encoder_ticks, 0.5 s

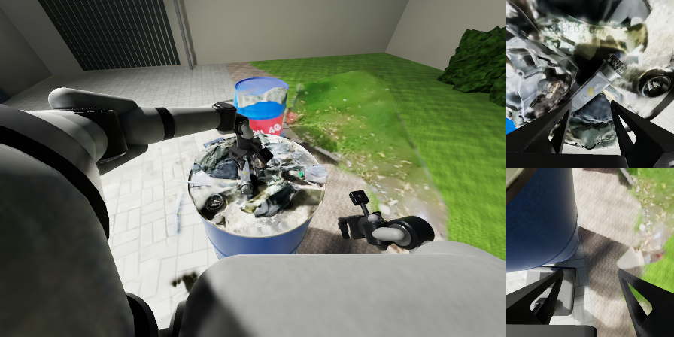R joints 44 48 26 -149 50 64 19, 347 -296 -17, 52 -8 -85, 8 -99 15, 89. L joints -66 32 -71 -83 -17 0 -72, 537 83 102, 1 -2 -100, -74 68 -2, 63. Torso joints 701. Base. Camera 66 60 556, 70 0 -72, -1 -100 0
2552,2598,2347,349,2620,2781,2265,89,1302,2412,1243,1100,1854,2051,1230,63,701,0,0,2048

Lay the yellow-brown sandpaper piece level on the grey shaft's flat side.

2552,2598,2347,349,2620,2781,2265,89,1261,2486,1206,991,1889,2095,1229,88,701,0,0,2048
